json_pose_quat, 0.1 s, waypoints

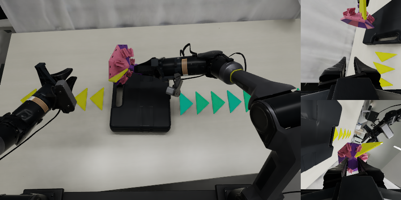R 377 -1 198, 12 94 -32, -37 35 86, 26. L 354 209 203, 87 -38 -31, -41 -22 -88, 23. Camera -4 2 762, 44 -5 -90, -3 -100 4
{"right": {"position": [0.377, -0.001, 0.198], "rotation": [0.157, -0.118, 0.805, 0.560], "gripper": 0.026}, "left": {"position": [0.354, 0.209, 0.203], "rotation": [0.223, -0.564, 0.582, -0.542], "gripper": 0.023}}

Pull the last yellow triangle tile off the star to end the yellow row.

{"right": {"position": [0.377, -0.002, 0.198], "rotation": [0.161, -0.121, 0.805, 0.558], "gripper": 0.000}, "left": {"position": [0.303, 0.154, 0.229], "rotation": [0.129, -0.590, 0.525, -0.599], "gripper": 0.022}}
